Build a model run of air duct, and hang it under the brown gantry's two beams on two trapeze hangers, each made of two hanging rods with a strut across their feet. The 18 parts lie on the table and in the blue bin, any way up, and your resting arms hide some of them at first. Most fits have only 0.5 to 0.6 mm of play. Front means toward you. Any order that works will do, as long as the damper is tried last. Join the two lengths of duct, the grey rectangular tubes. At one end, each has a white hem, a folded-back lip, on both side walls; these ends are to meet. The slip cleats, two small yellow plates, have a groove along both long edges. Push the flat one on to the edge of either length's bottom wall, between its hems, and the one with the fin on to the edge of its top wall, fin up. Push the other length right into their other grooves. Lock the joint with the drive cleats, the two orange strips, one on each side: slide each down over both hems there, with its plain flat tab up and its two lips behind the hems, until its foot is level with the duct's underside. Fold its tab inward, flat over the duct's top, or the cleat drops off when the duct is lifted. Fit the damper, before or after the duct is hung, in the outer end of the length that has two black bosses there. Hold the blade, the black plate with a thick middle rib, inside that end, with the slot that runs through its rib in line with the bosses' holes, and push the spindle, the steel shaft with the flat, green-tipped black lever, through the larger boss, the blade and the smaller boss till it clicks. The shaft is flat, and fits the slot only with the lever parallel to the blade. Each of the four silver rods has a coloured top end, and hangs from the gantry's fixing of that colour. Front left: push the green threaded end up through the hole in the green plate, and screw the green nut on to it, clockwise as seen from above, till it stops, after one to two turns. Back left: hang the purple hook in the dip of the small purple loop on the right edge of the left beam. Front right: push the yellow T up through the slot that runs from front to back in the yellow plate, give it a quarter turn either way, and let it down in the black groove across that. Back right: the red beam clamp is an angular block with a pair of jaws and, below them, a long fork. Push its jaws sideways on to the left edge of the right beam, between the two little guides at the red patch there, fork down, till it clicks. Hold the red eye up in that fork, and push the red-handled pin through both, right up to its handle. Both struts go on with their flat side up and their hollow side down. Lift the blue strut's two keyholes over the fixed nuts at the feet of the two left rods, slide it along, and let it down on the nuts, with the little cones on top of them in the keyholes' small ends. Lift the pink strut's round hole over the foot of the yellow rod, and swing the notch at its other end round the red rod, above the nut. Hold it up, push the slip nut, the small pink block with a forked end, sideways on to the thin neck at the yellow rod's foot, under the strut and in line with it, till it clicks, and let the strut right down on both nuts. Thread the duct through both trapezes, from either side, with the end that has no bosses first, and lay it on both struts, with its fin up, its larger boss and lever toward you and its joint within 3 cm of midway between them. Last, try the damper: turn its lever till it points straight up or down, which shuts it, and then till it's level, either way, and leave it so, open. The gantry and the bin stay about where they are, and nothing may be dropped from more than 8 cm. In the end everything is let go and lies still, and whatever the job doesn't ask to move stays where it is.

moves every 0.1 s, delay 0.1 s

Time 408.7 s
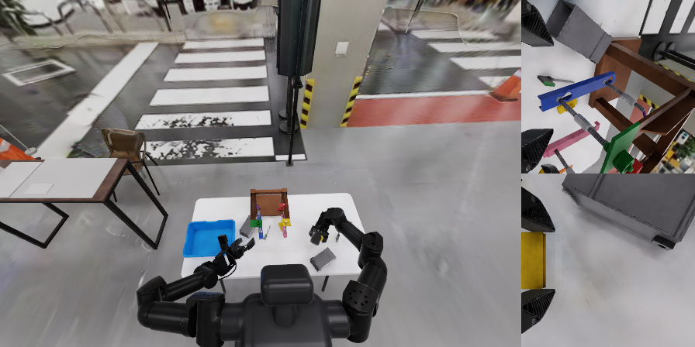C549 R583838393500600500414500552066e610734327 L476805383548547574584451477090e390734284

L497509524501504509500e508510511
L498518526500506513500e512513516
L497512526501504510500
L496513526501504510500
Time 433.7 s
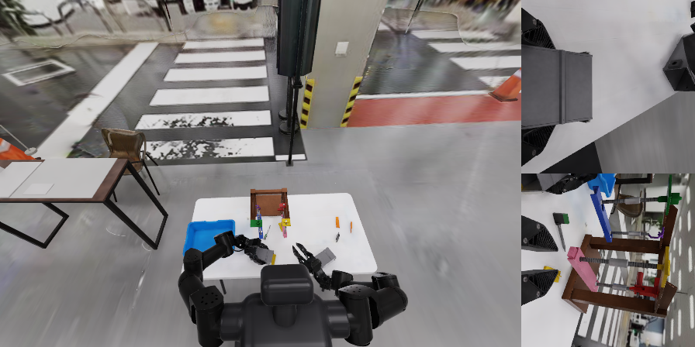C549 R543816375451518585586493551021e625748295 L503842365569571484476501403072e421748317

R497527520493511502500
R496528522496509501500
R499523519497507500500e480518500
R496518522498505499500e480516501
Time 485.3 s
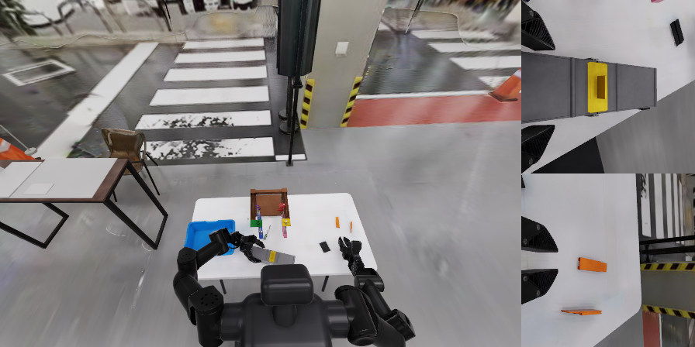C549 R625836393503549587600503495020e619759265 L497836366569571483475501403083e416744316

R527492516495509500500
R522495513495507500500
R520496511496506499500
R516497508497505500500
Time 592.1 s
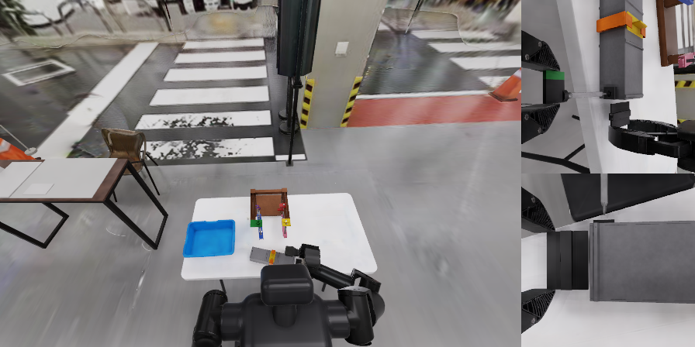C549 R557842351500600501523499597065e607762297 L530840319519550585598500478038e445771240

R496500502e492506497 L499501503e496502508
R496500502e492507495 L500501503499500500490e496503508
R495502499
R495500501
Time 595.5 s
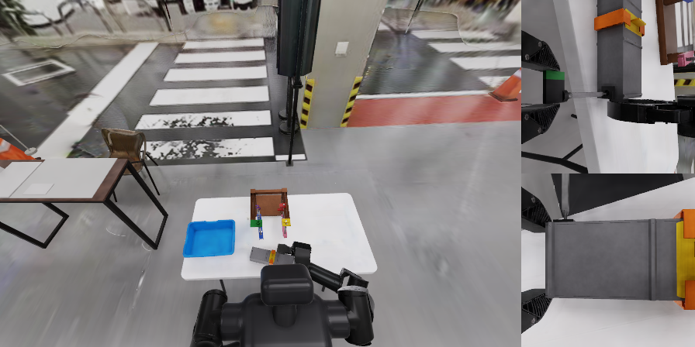C549 R547842354500600500523500597065e597766300 L530841321520550585597500477038e443773246

L501500506
L501500506
L502500507
L502500507e500503508
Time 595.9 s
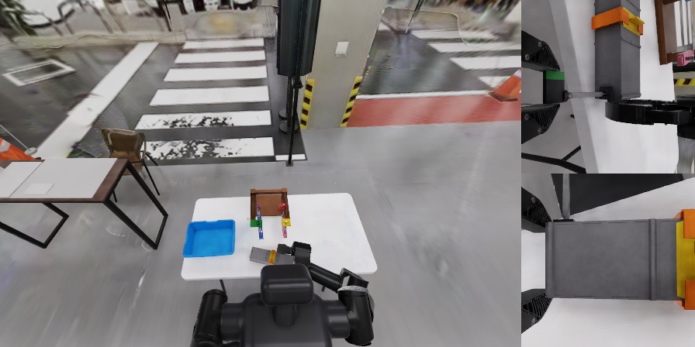C549 R547842354500600500523500597065e596767299 L530841323520550585597501477038e443773247

Re498503495 L502500507e500503509
Re498503494 L502500506
L501501505
L501500506
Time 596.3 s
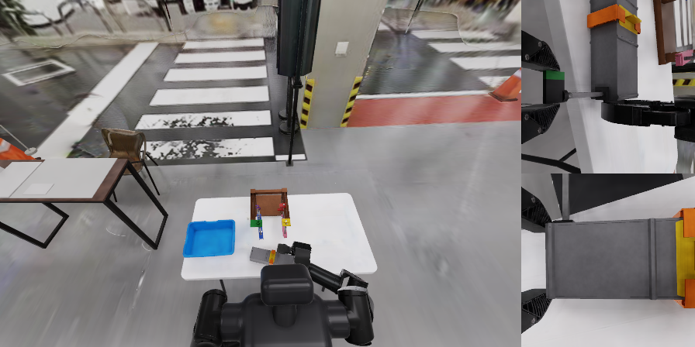C549 R547841354500600500524500597065e596767299 L531841325520549585597501477038e443774249

L502500507
L502500506
L502500507
L502500508
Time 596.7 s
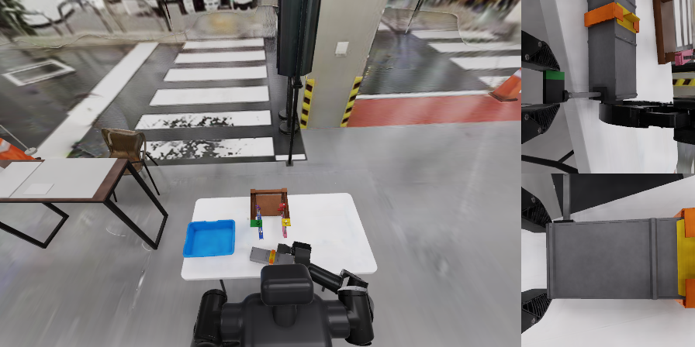C549 R547841354501600500524500597065e596767299 L531841327520550585597501477038e443774250

L502500507
L502500507e500502510
L502500507e500502511
R500500500 L500500500
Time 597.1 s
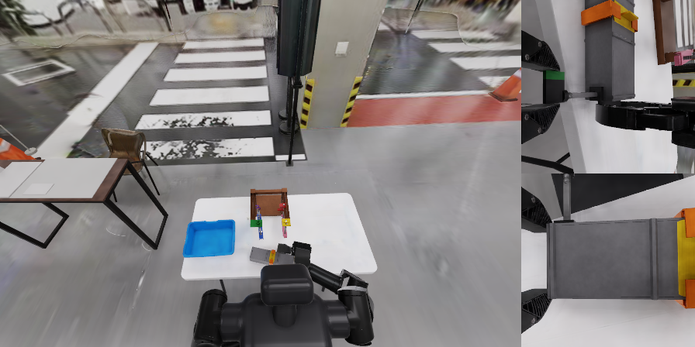C549 R547841354501600500524500597065e596767298 L532841330520550584597500477038e444775252

L500500500
hold
hold
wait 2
R501500501501500500514
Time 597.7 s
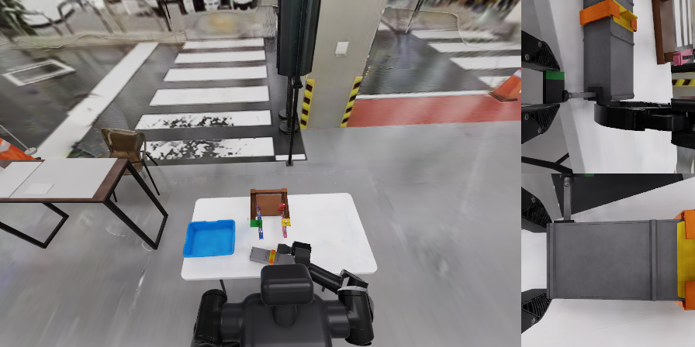C549 R547841354500600500523500597065e596767298 L532841330520550585597501477038e443775253

R501500501500500500508
R500500500500500500506
R501499502
R501499502
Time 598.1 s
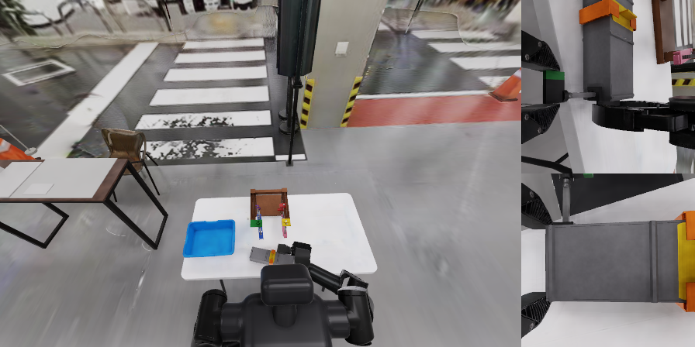C549 R547842354500600500523500597072e596767298 L532841330520550585597500477038e444775253

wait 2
R501495501
R503492500
R502485499501500502500
R501480499501500504500
R494474501502499508517
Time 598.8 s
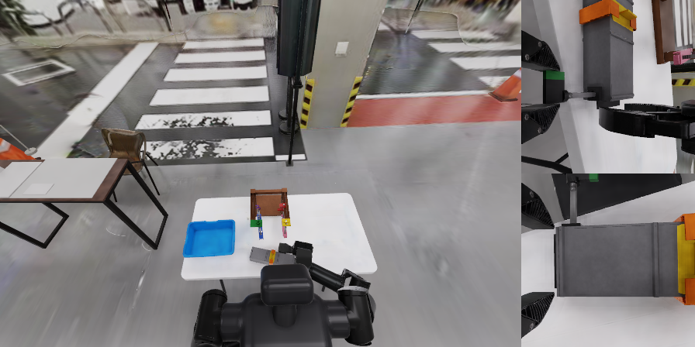C549 R548836354498600501523500597072e599766298 L532841330520550585597500477038e444775253

R488471501502499511517
R479476503503499514514
R477484504503499514506
R482491502502499510500
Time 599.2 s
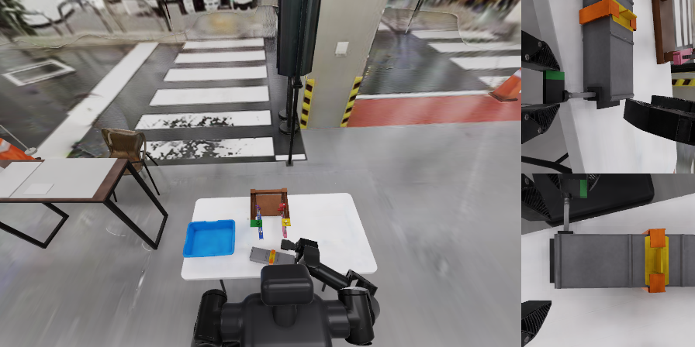C549 R541827355480598504522500598089e602766294 L532841330520550585597500477038e444775253

R486500503502500508500
R486505503502500508500
R489507501501501507500
R492506501501501506500
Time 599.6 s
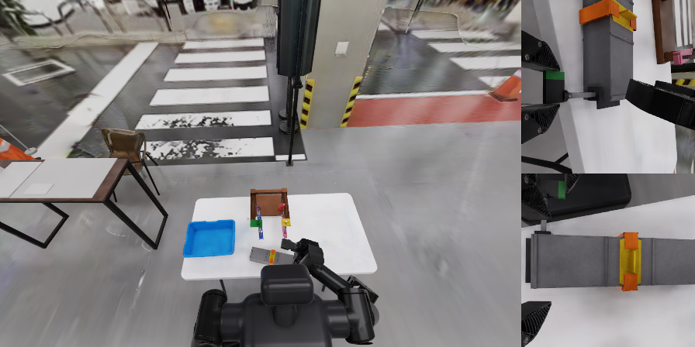C549 R536827357471595507521499598089e601768290 L532841330520550585597500477038e444775253

R494506500500501504500
R495506500500501503500
R495506501500500503500
R496507501500500503500
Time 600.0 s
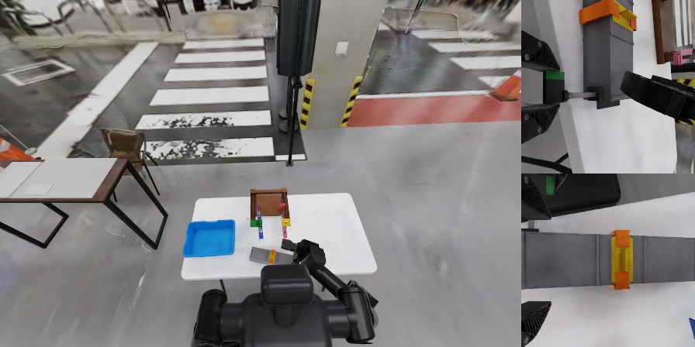C549 R534829357466593509522499597089e599770286 L532841330520550585597500477038e444775253

R497507501501501503500
R498505499
R499503498
R499501499
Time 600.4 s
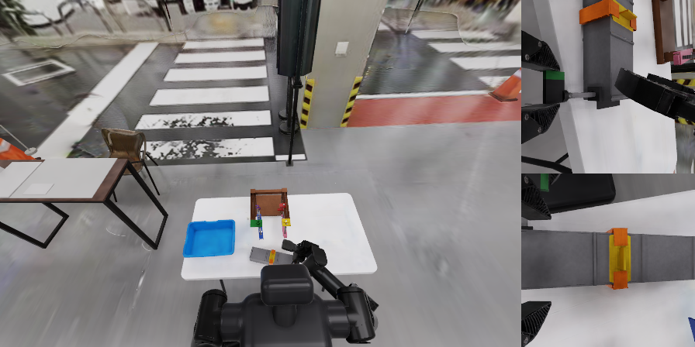C549 R533831358463592510523499597089e599771284 L532841330520550585597500477037e444775253

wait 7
R499503500
R498506500
R497510500499499500500
R497512500
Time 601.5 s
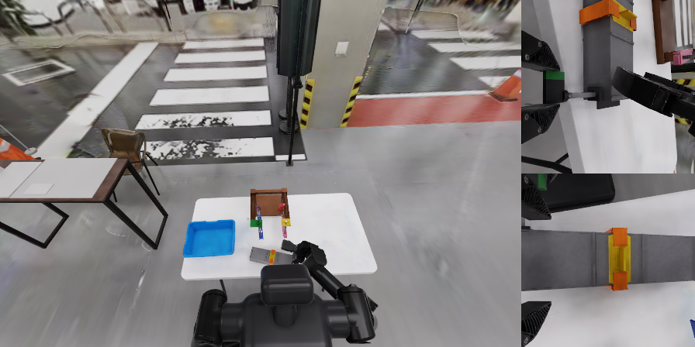C549 R532833358462592509523499597089e598771283 L532841330520550585597500477037e444775253

R499509500
R498507500
R498507500
R498507500
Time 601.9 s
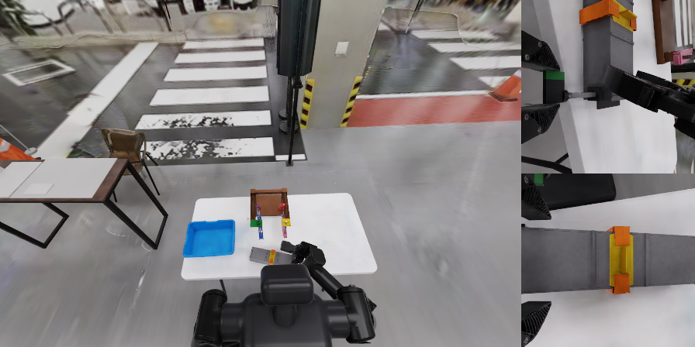C549 R531836358463592509522499597089e597771283 L532841330520550585597500477037e444775253

R499507499
R499507499499499500493
R499507500499499500493
R499504501500500500487
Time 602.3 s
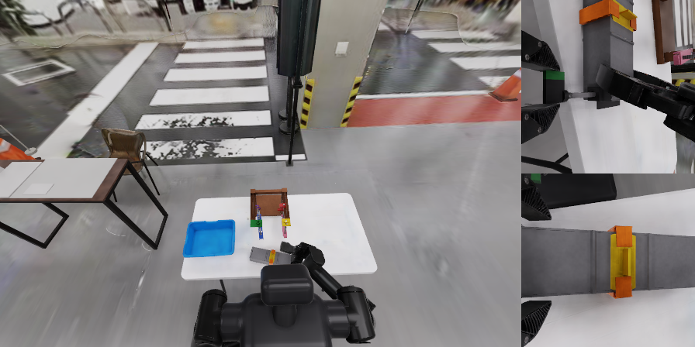C549 R531839358462592508522500598085e596772283 L532841330520550585597500477037e444775253

R499501501500500500491
R500500500500500500494
hold
hold
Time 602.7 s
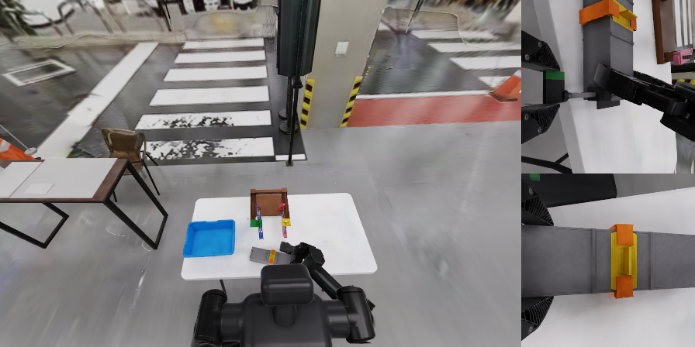C549 R530840358462592508522500598076e595772283 L532841330520550585597500477037e444775253

hold
hold
R500499500500500500494
R500500500500500500494
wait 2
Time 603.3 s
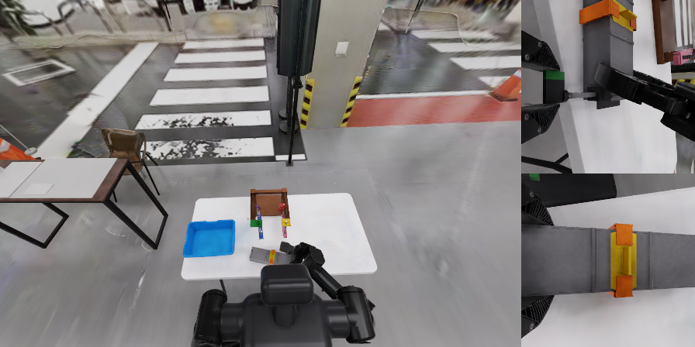C549 R530840358462592508522500598072e595772283 L532841330520550585597500477037e444775253

hold
hold
R500500500500500500460
R500500500500500500460
R500500500500500500460
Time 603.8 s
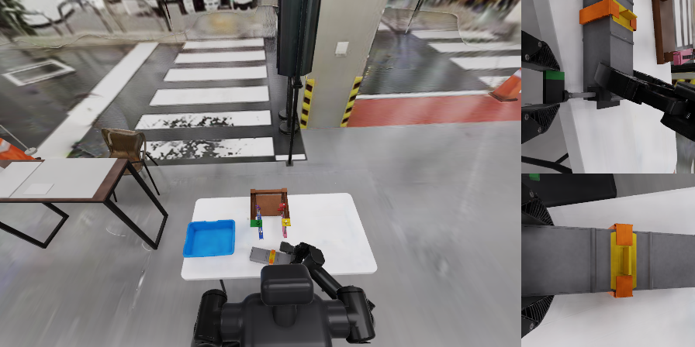C549 R530840358462592508522500598072e595772283 L532841330520550585597500477037e444775253

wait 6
L501499502499500500490
L501498503497499500490
L502497505496499500490
L502496506496499500490
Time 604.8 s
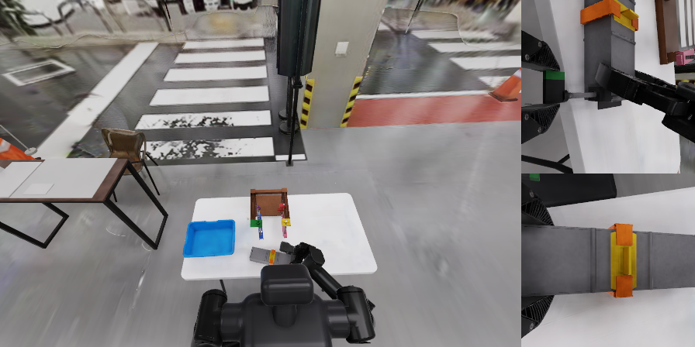C549 R530840358462592508522500598072e595772283 L532841330519553583598500478038e444775254

L503497508
L503497510
L503498512
L503498512e501502512
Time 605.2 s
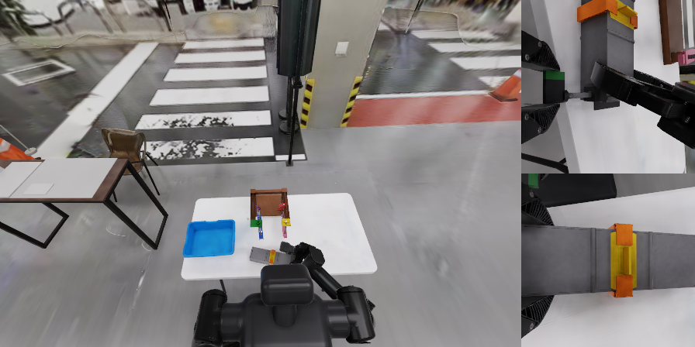C549 R530840358462592508522500598072e595772283 L533841333518555582598500478038e444776255

L503498512e501502513
L503498512
L502499507
L502499507
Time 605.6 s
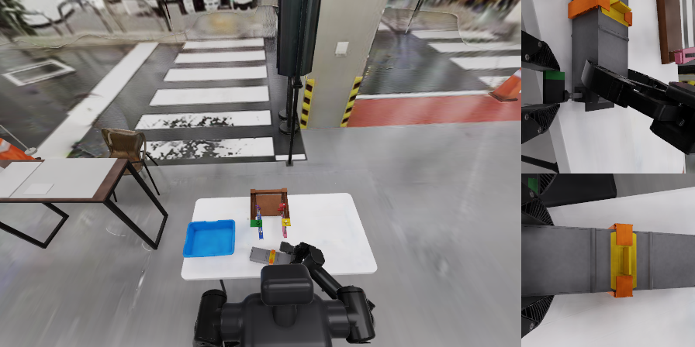C549 R530840358462592508522500598072e595772283 L534840336518555582598499478038e445776258

L502499508
L502498508
L501499506
L501499506
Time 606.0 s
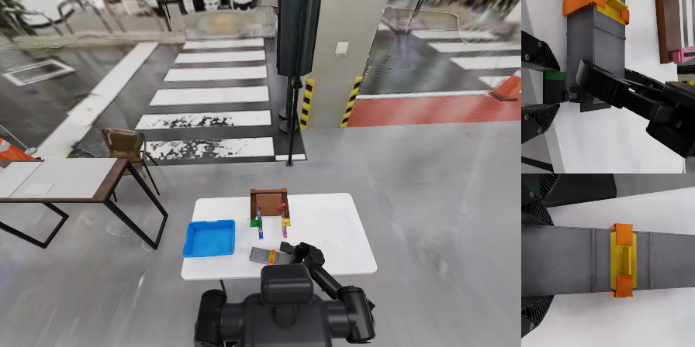C549 R530840358462592508522500598072e595772283 L534840339518555582598500478038e446777260

L501499506e499501510
L501498506e499501510
L501498504
hold
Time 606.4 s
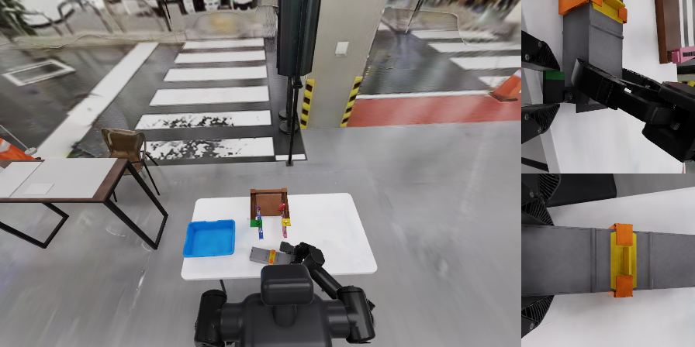C549 R530840358462592508522500598072e595772283 L534840340518555582598499479038e446777262

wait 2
R499500499 L501498502
L501498502
R499500498 L501497502
R498500497499500500490 L501497503
R498501496 L501496504501500499490
R498501496 L501496504
R497501496499499501490 L501496504
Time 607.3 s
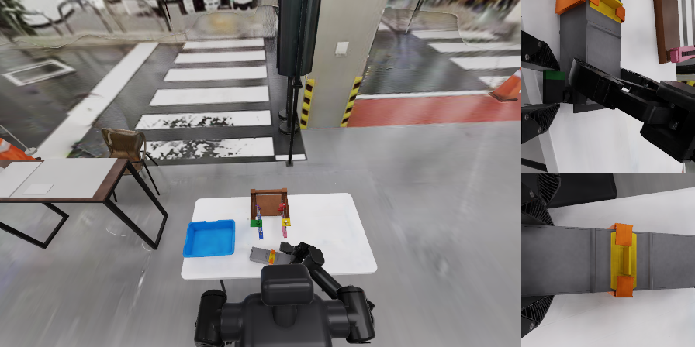C549 R530839358463592508522500598072e595772283 L535840341518555582598500478038e446777263

R497501495 L502495505e499500508
R498501495 L502495506e499500509
R497501494498499500490 L502494506502500499490
R496502493 L502494506
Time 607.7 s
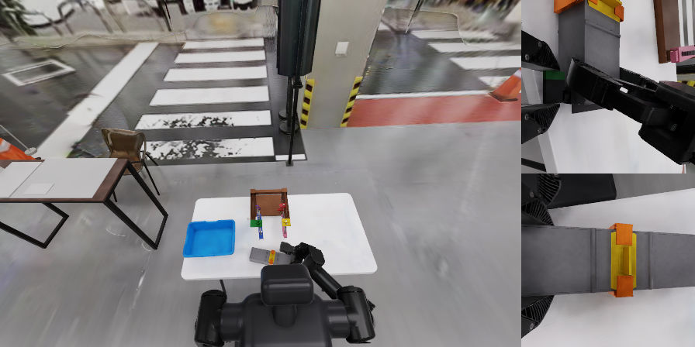C549 R530839357463592508522500598072e595772283 L535840341519555582598499478038e445777264

R496502493 L501494507
R496502493 L502494508
R496502492 L502494508
R495502492498499501490 L502494508
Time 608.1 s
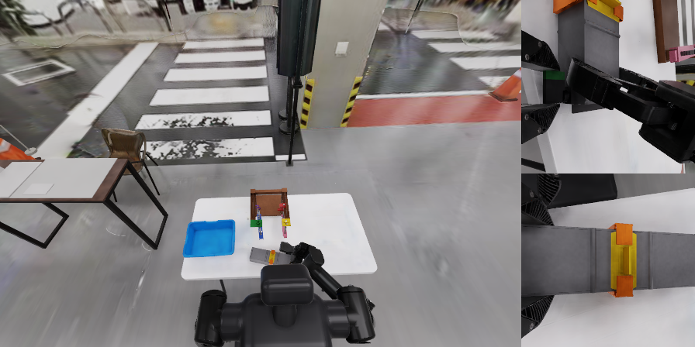C549 R530839358463593508522500598072e595772283 L535840342519555582598500478038e445777265

R495502492497499502490 L501494507
R495502492497499501490 L501494507
R495502492 L501494507
R495502491 L501494507
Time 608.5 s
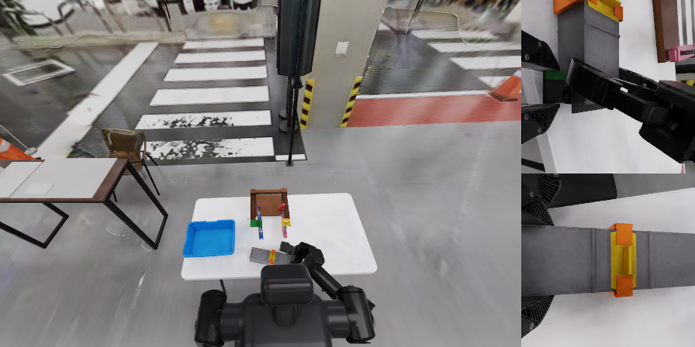C549 R530839358463593508522501598072e595772284 L535840342519555582598500478038e445777265

R495502491 L501494507
R495502491 L501494507
R495502491 L501494507
R495502491 L501494507
R495502491 L501494507
R496502494499499501490 L501495505
R498501497 L501497504
R499501499500500501490 L501498503
R500501499 L501499501500500500490
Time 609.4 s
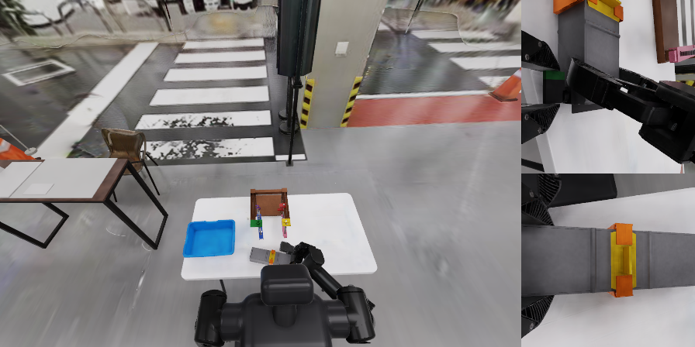C549 R530839358462592508522500598072e595772283 L535840342519554582598499478038e445777265

R500501500500500500490 L501500499
L501499500500500500514
hold
hold
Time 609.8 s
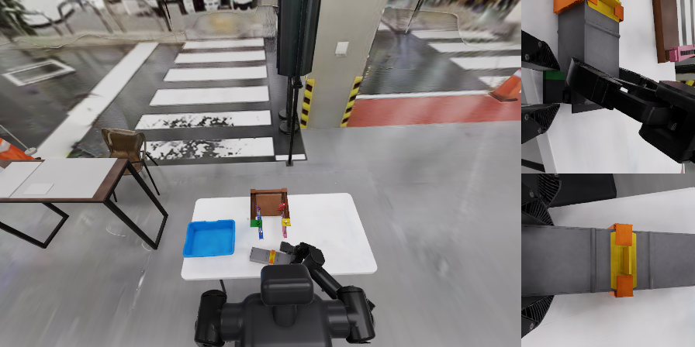C549 R530840358462592508522500598072e595772283 L535840342519554582598500478041e445777265

L501499500500500500495
L501499500500500500491
L500499500500500500492
hold
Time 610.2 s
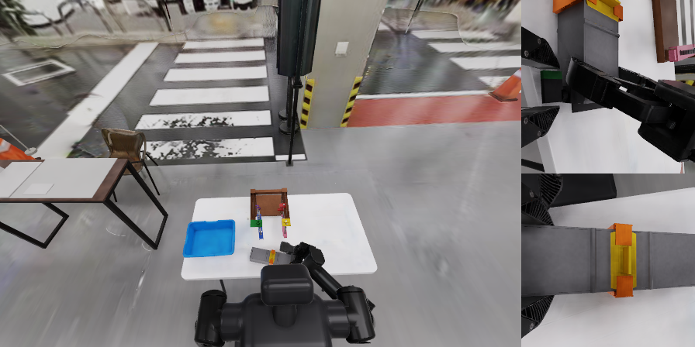C549 R530840358462592508522500598072e595772283 L535840342519554582598500478041e445777265

hold
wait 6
L500500500500500500504
hold
hold
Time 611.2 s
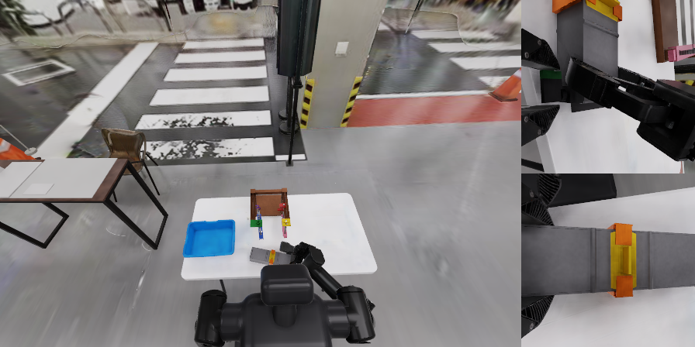C549 R530840358462592508522500598072e595772283 L535840342519554582598500478042e445777265

hold
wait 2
L499498497
L498496494
L497492487
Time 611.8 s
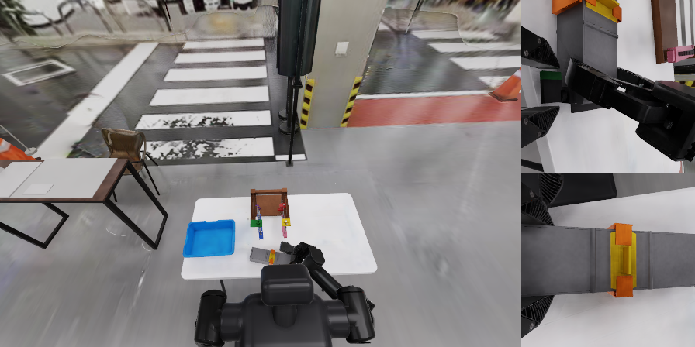C549 R530840358462592508522500598072e595772283 L534839341518554582598500478044e444777264

L496488482
L489483485500502499500
L482479491501503499500
L475478500502503499500
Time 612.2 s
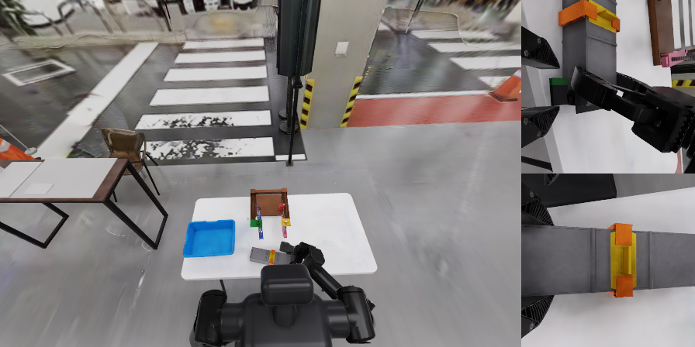C549 R530840358462592508522500598072e595772283 L529833336520553582597500476044e437775262

L475478505503504498500
L476481508503504498500
L475481510503503498500
L474480510503504498500
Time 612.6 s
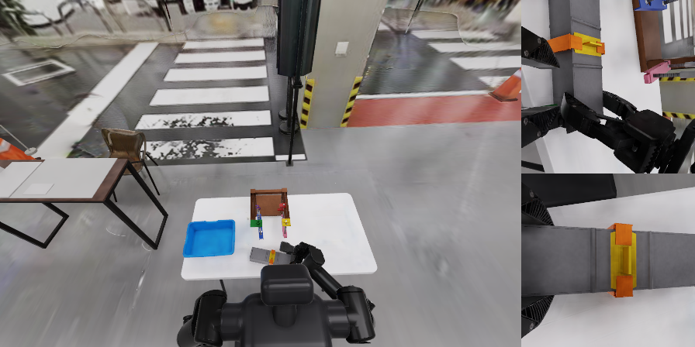C549 R530840358462592508522500598072e595772283 L520826338525550583596499472044e424770263

L474480511503504499500
L473479512503503499500
L473478511503503498500
L474480511503504498500
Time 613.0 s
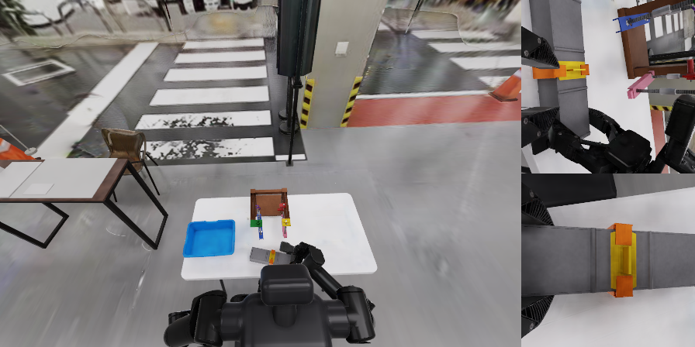C549 R530840358462592508522500598072e595772283 L508817342530546584594499466044e410761265

L474480511503504499500
L472479511503504499500
L473479511503504499500
L473480511503503499500
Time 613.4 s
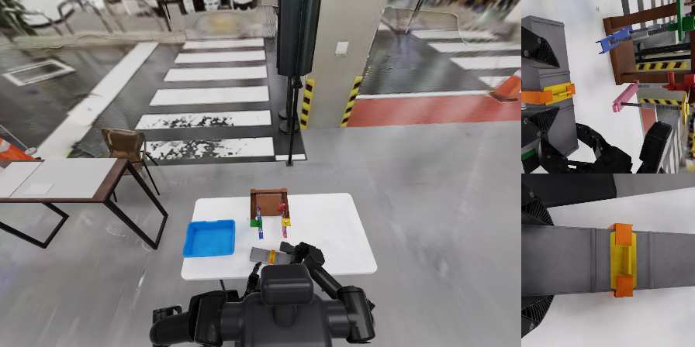C549 R530840358462592508522500598072e595772283 L498810345536542583592499461044e400751267

L473479511503503498500
L473481510503504498500
R500498500 L473481510503504499500
R500497500 L473482510503503499500
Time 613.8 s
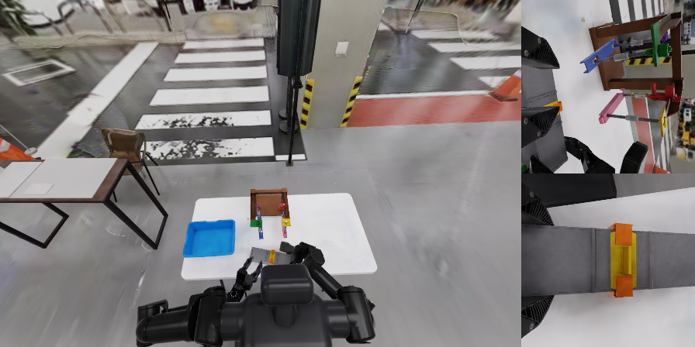C549 R530840358462592508522500598072e595772283 L487802349541538583590499456044e391738268

R500496500 L478484509503503499500
R500492501 L482489507
R500488501 L484492506501501500500
R499485502 L491495504
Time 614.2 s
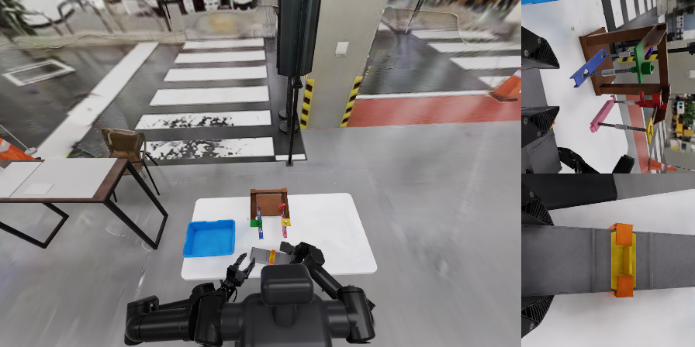C549 R531838357463593507522501598072e596772284 L478796352545535582588500452044e386728269

R498485502 L496499502
R499486503
R499487502
R499490502
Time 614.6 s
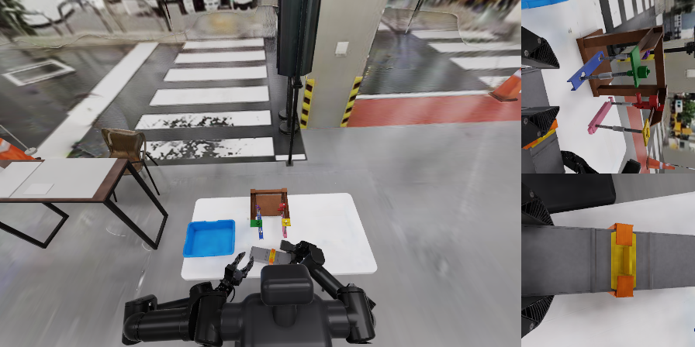C549 R531834357463593507522501598072e597771285 L477795353545534582588500452044e385726270

R498491502
R500490502
R500489502
R499491502
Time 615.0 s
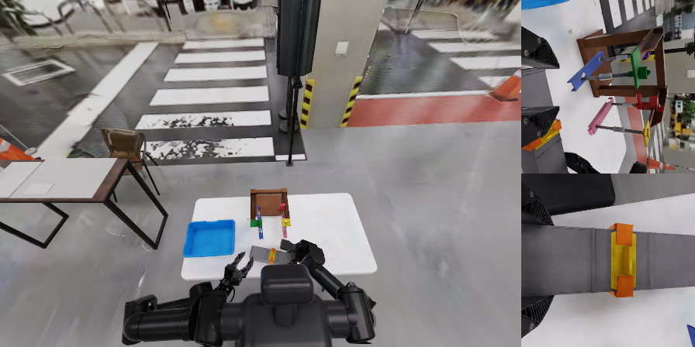C549 R531831357463592507522501598072e597771285 L477795353545534583588500452044e385726270

R498495502
R499497502
R499497502
R499497502
R499497502
R499498501
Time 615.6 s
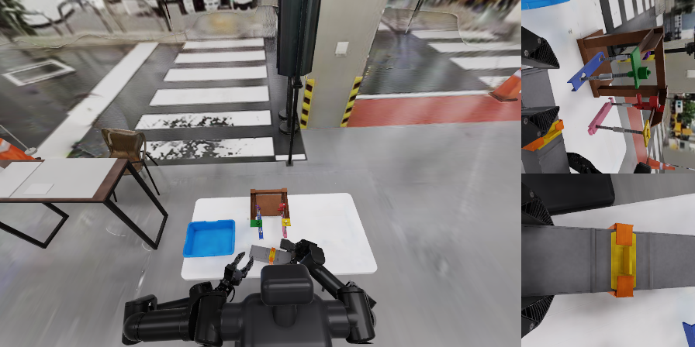C549 R530830358463592508522501598072e597771286 L477795353545534583588500452044e385726270

R500498500
hold
hold
hold
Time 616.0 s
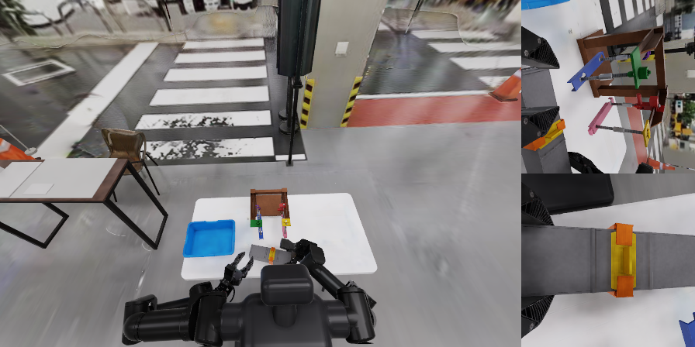C549 R530830358462592508522500598072e598770286 L477796353545534583588500452044e385726270

hold
R507498500
R513495501
R524491502501498500490
R531488502500497500490
R527491502
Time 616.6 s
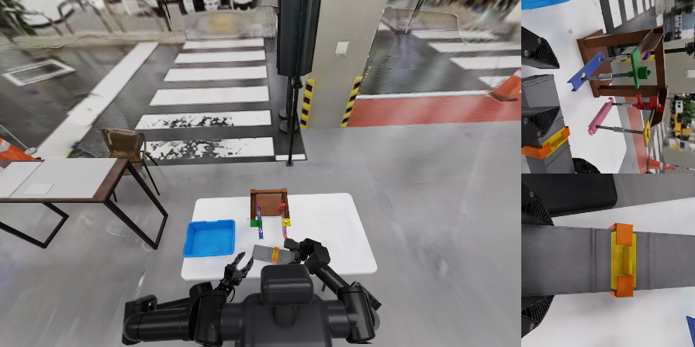C549 R539827358462592506519501598072e603768284 L477796353545534583588500452044e385726270

R525490503501499500490
R528489500500497501490
R531489503
R532489504501498500490
